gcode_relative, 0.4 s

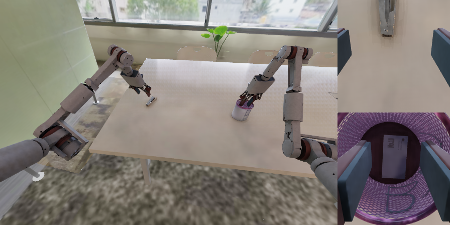R 754 -424 89, 27 3 -96, 11 -99 0, 37. L 814 136 122, 46 -19 -87, -40 -92 -1, 59. Base. Head 0 40. Camera 111 1 569, 77 -1 -64, -1 -100 0

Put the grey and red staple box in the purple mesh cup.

T1 G91 G1 X-5.9 Y3.7 Z36.8 A1.3 B-10.6 C0.4 S36.4
T2 G91 G1 X0.0 Y0.0 Z0.0 A0.0 B0.0 C0.0 S60.5
